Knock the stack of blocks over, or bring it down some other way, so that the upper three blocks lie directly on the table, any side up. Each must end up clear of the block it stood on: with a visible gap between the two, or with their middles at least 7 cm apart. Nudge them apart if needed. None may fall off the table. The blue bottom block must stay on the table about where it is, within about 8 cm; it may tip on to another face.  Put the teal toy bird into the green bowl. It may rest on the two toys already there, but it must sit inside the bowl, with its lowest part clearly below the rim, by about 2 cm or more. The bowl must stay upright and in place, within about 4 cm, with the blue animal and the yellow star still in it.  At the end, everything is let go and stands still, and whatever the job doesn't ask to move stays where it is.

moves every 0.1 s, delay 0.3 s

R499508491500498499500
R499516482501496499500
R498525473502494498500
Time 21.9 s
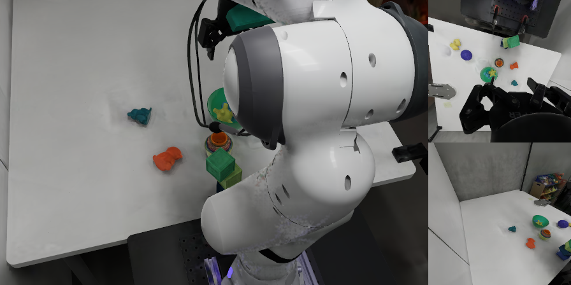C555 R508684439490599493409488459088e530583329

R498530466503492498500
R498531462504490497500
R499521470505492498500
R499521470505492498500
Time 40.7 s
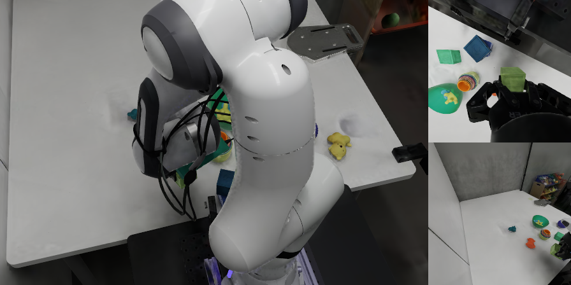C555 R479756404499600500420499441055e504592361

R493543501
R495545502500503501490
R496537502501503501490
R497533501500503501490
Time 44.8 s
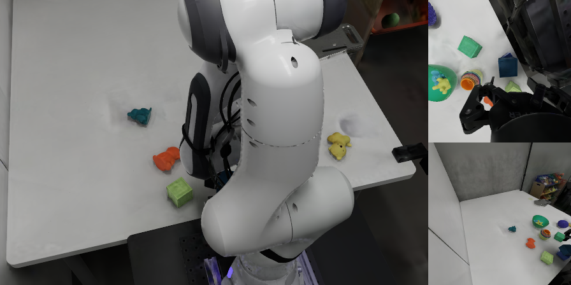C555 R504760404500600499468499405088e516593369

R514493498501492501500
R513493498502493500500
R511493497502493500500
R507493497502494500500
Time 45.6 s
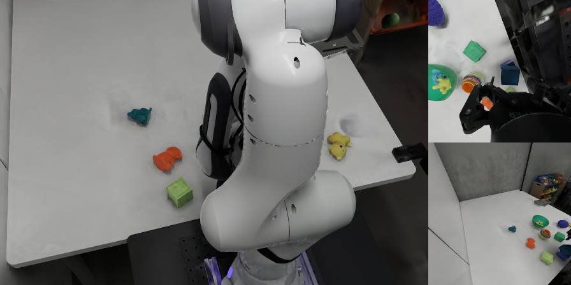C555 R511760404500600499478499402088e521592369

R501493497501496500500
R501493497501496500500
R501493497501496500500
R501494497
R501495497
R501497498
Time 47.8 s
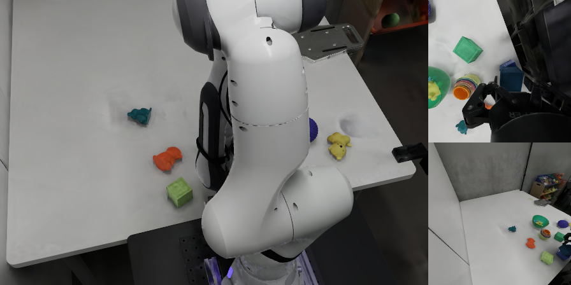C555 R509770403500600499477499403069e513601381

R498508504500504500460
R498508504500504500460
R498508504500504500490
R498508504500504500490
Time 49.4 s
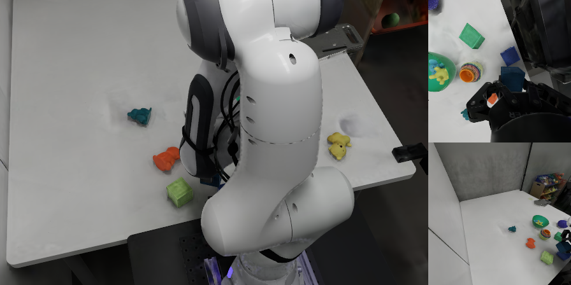C555 R497759406499600500475500403055e515593370

R456497498
R463498499
R462500498
R460502498
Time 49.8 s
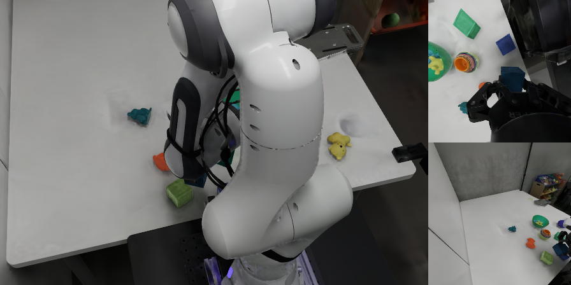C555 R486757405499600500475500403055e512592366

R455503498499500499490
R463503498
R462508498
R461512498
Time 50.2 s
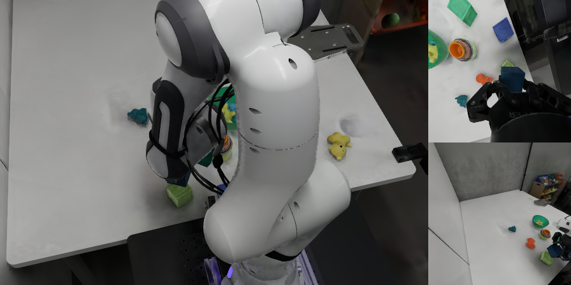C555 R474756405499600501475501403055e508593365

R456516499498501498490
R465515499498501498490
R470525500498502498490
R476534500498502498490
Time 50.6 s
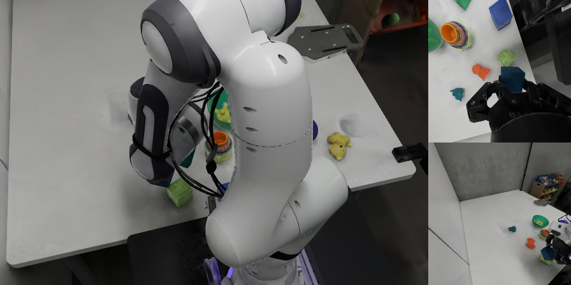C555 R463757404498600502476501403055e503595366

R477543501
R482537502
R486542502
R491545503
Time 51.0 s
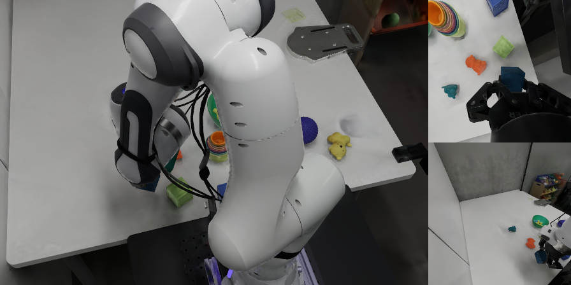C555 R453763404499600500476500403054e495600369

R494540503
R496536503
R497531503
R497526503
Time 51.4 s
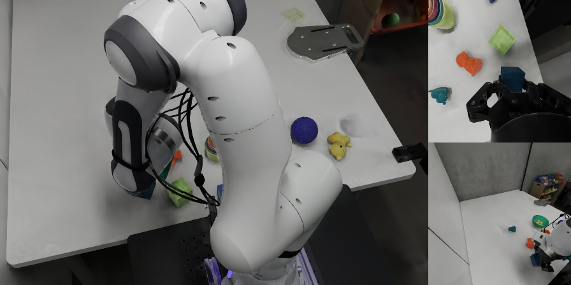C555 R450773403500600499475499403054e487608375

R497524502
R497517502501500500524
R497512501501500500524
R497508501501500500524
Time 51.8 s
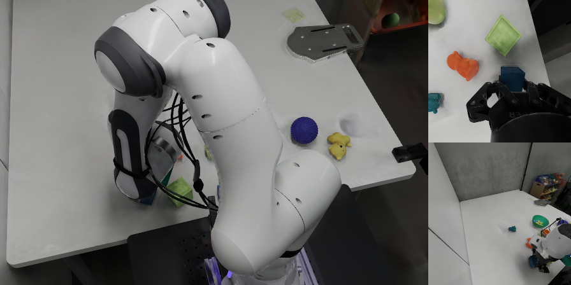C555 R450782404500600499475499403054e482615378

R498507501500500500516
R499505501500501500506e499505504
R499504501
R500503500
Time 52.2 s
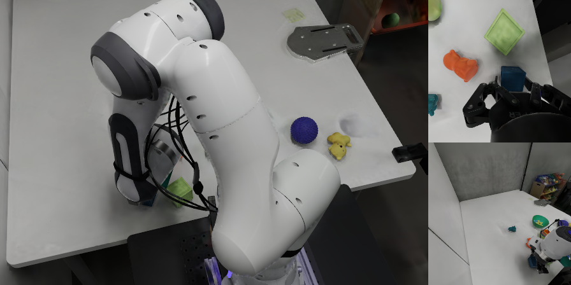C555 R449784404500600500476500403075e480617379

R501503500
R501503500
R501503500
R501503500
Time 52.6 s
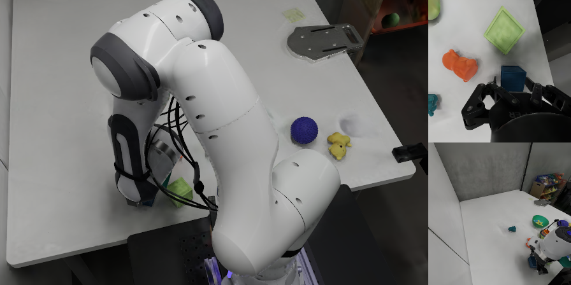C555 R449785404500600500475500403078e480618379

R500503500
R500491501500500500510
R500479501500500500511
R499459507500500500509
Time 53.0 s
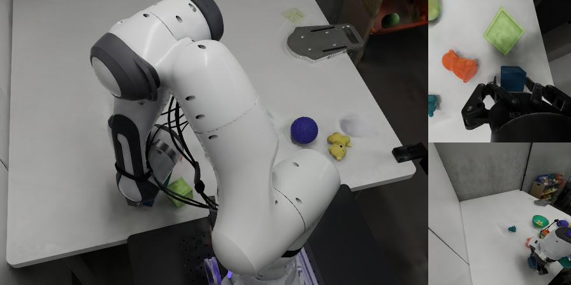C555 R449785404500600500475500403078e480618379

R500441512
R502442523
R505450531
R506463536
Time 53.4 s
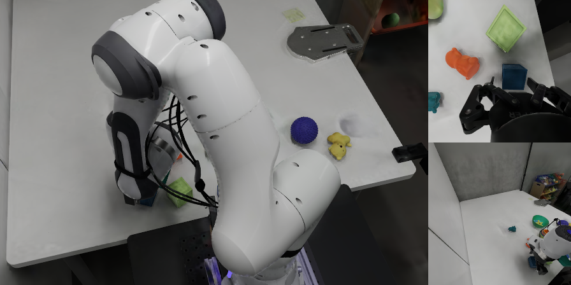C555 R447782406499600501475500403088e482616379

R504478540498497499500
R500489542498497499500
R497495543498497499500
R496499529497497500500
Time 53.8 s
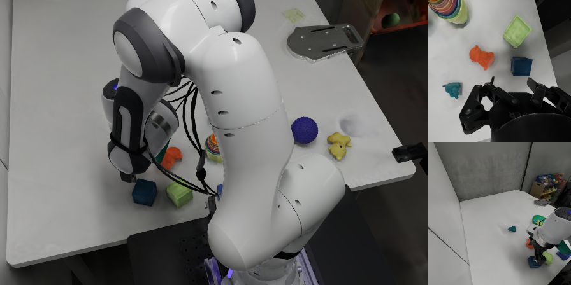C555 R447769417499600502472501404088e491608378

R494502529497497500500
R493503532496497500500
R492502539497498500500
R492502530497498500500
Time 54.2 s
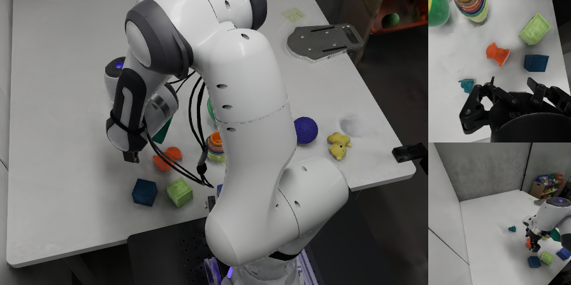C555 R448766429500600503473503404088e495608381

R492502532497498501500
R491503533496498501500
R491502539496498501500
R492502530496498501500
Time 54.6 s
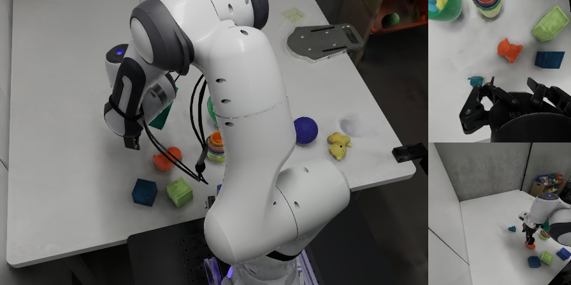C555 R447766441500600503473503404088e496612386

R491502532496498501500
R490502534496497501500
R488502539496497501500
R489502530496498501500
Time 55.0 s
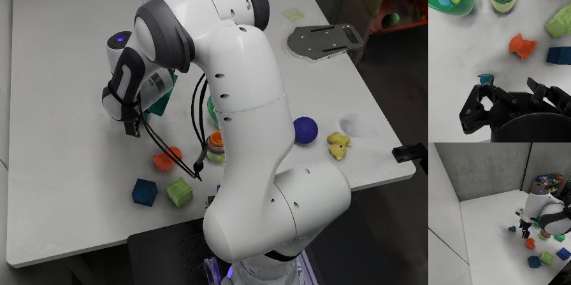C555 R447766452501600503473503404088e496616390

R489505529496498502500
R489507525496498502500
R490507525496498502500
R490506522496498502500
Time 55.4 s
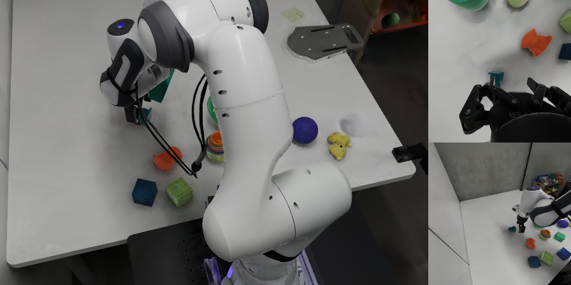C555 R446766463502600503473503404088e496621394

R490505519496497502500
R491503511496497502500
R491506505496497502500
R492507500496498502500
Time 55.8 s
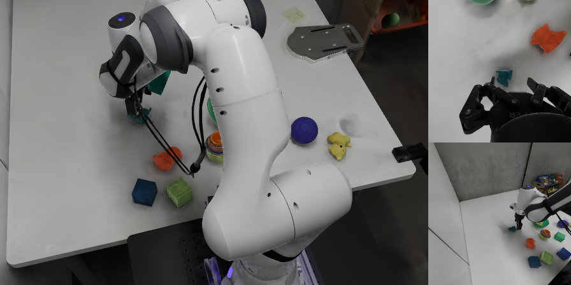C555 R445768472502600503473504404088e496626397

R492509498496498502500
R493509498496498502500
R493509499496498502500
R493509499496498502500
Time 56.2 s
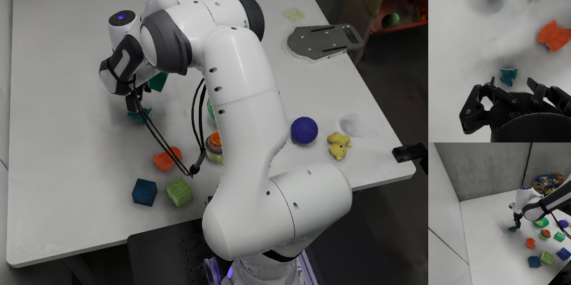C555 R445770475502600503473504404088e496630399

R493506499496498502500
R494503498496497502500
R494501497497497502500
R494499496497498502500
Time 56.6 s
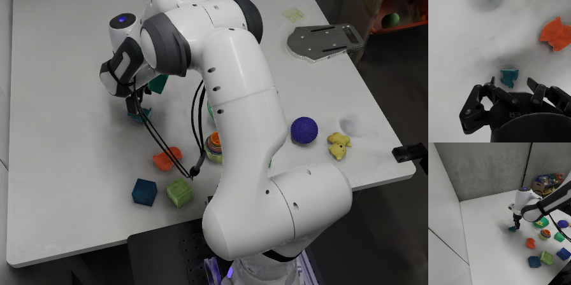C555 R444773475502600503473503404088e495632400

R495498496497498502500
R495498496497498502500
R495498496497498502500
R495498496497498502500
R495498496497498502500
R495498496497498502500
R496499497497498501500
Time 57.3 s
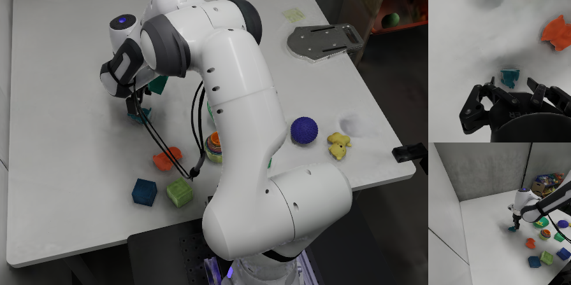C555 R444774476502600502473503404088e495633400

R498499498
hold
hold
hold
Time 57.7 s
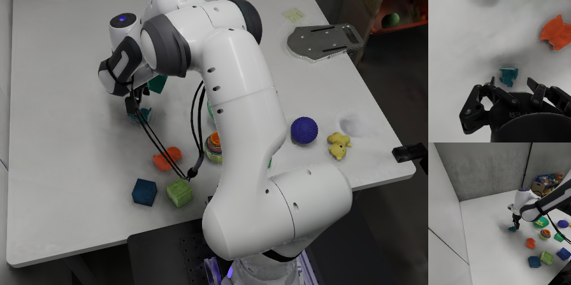C555 R443773475500600501475501403088e495633400

hold
hold
hold
hold
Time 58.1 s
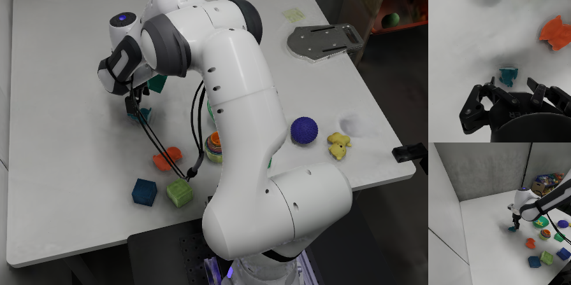C555 R443773475500600500475500403088e495633400

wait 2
R495511500
R490523501500499500500
R489534501
R490541502501498500500
R492539504
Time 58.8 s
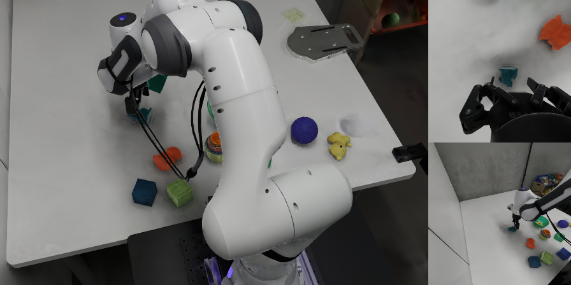C555 R442774475500600499475499403088e495635401

R494535506503498500500
R495522507503498500460
R496512508504499499460
R497504508504499499460
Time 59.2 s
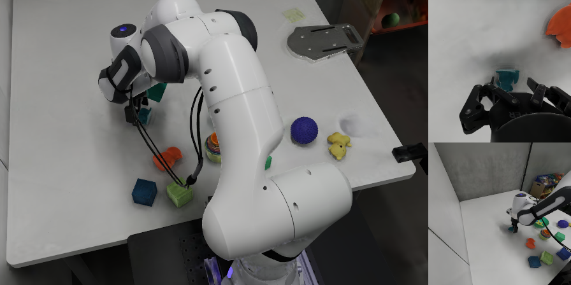C555 R441785473499600497476497403088e494642403

R497500507504499499460
R498500506504499499460
R499500504503499499460
R499501503503499499460
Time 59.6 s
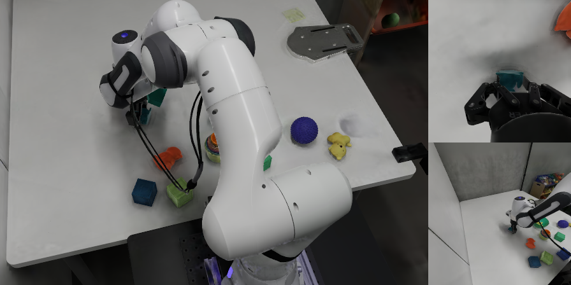C555 R440789474499600496476496403064e493647404

R500501503503499499460
R499501503503499499460
R499501503503499499490
R499501503503499499490
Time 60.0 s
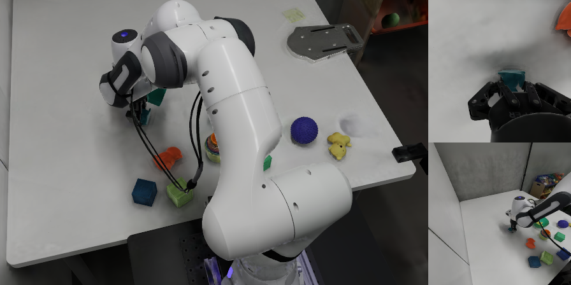C555 R440789474499600497476497403046e493647404

R499501503503499499490
R499501503503499499490
R500491503503499499490
R501481502503499498490
R503461501
R505443500
R521436497
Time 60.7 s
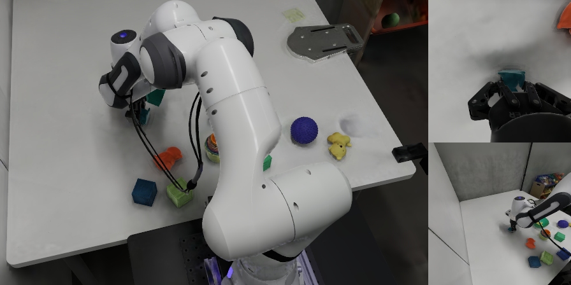C555 R439788475499600498477498403046e493646404

R536435492
R540452488498501498490
R537469485497500498490
R530483483497500499490
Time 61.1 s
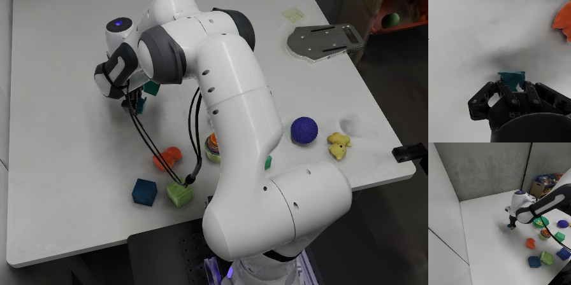C555 R438777479498600502478501403046e493640402

R522490483497500499490
R517492484
R515491487
R512490489
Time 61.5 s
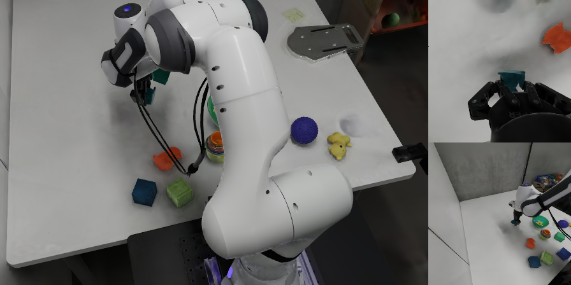C555 R446768479500600502477502403046e498630400

R510490491
R508490491
R507491491
R506492491
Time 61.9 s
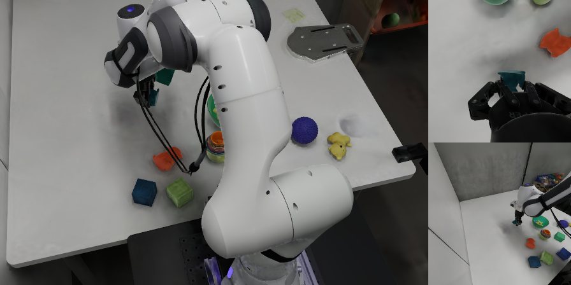C555 R449768478500600501477501403046e499629400

R506492491
R506492491
R506492492
R506492492
R506492492
R506492492
R506492492
R505492492
R503494494
R501496496
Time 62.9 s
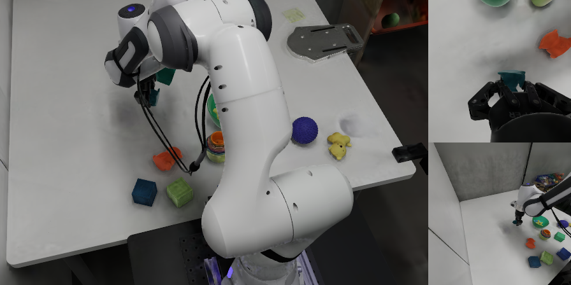C555 R450768477501600501477501403046e499628400

R500499497
R499500498
hold
hold
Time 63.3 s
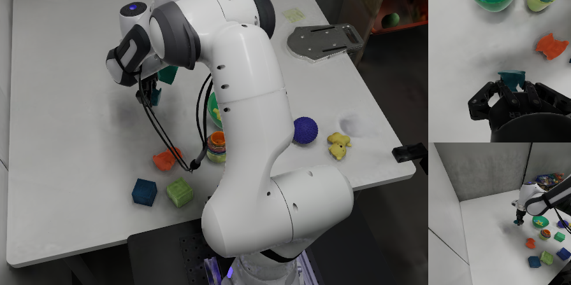C555 R451766476501600500477500403046e500626399

hold
hold
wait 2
R508498500
R517495501
